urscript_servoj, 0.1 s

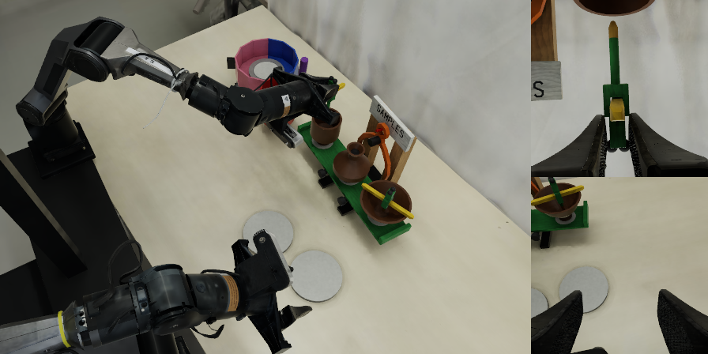R joints -7 36 -22 0 32 2, 212 -335 221, 74 -12 -66, -17 -99 -1, 59. L joints -51 129 -106 81 56 79, 496 -28 241, 95 12 -29, -13 99 -2, 18. Camera 48 -518 870, 30 48 -82, 85 -52 1
servoj([-0.1263, 0.6252, -0.3920, 0.0052, 0.5509, 0.0334]) # right
rq_move(104) # right
servoj([-0.8835, 2.2555, -1.8431, 1.4097, 0.9696, 1.3831]) # left
rq_move(209) # left

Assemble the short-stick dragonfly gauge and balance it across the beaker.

servoj([-0.1124, 0.6359, -0.3897, -0.0146, 0.5543, 0.0560]) # right
rq_move(101) # right
servoj([-0.8800, 2.2651, -1.8220, 1.4512, 0.9599, 1.3395]) # left
rq_move(255) # left
